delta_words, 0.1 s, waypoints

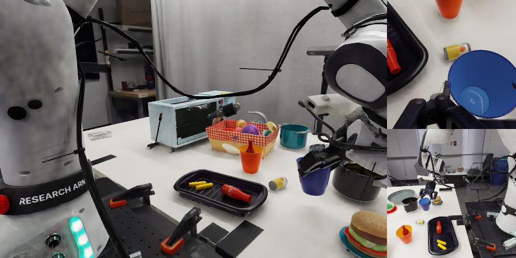R 285 261 523, -18 74 65, 96 -1 28, 74. Camera 360, -1 27 96, 100 4 0

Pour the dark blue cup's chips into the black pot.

R right 8 down 31 near 12 tipaway 3 cw 1 tipleft 2 close 40
